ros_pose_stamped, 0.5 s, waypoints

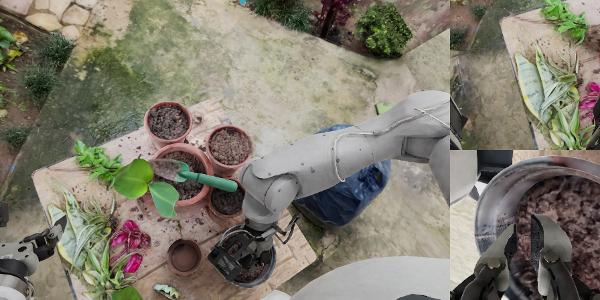R 188 -27 99, -49 25 -83, 87 17 -46, 12. L 452 345 229, 79 -23 -58, -27 -96 1, 121. Camera 191 177 890, 32 -33 -89, -47 -87 15
right_pose: {position: {x: 0.1876, y: -0.0270, z: 0.0986}, orientation: {x: -0.640, y: -0.712, z: 0.074, w: 0.280}}
right_gripper: {position: 0.0117}
left_pose: {position: {x: 0.4523, y: 0.3455, z: 0.2292}, orientation: {x: 0.880, y: -0.119, z: 0.455, w: 0.068}}
left_gripper: {position: 0.1206}

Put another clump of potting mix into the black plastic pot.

right_pose: {position: {x: 0.1817, y: -0.0255, z: 0.0859}, orientation: {x: -0.638, y: -0.711, z: 0.080, w: 0.284}}
right_gripper: {position: 0.0227}
